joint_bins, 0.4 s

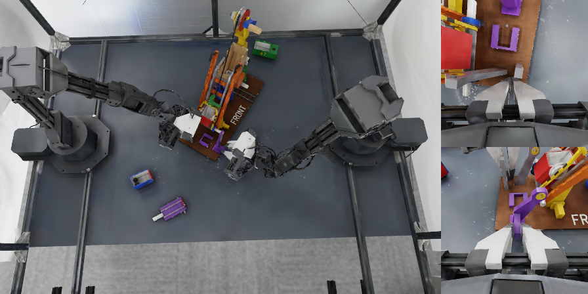R joints 22 26 36 74 -50 -30, -36 -23 35, 45 74 -50, 85 -53 -2, 10. L joints 9 8 43 -20 22 52, 30 116 22, -9 -34 -94, -92 40 -6, 1. Camera -319 -13 968, 30 1 -95, -2 -100 -1

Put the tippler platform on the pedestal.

128 128 129 127 128 129 0 128 103 124 150 156 105 66
